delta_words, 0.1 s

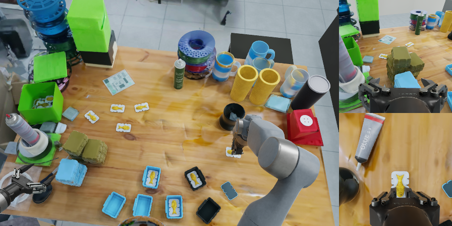R 321 1175 441, -2 100 5, -10 5 -99, 21. L -469 1010 299, 38 59 71, 89 -2 -46, 103. Camera 1233, 2 88 48, 100 -2 0

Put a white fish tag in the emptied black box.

R left 29 up 1 near 1 tipaway 2 cw 6 tipleft 4 close 21
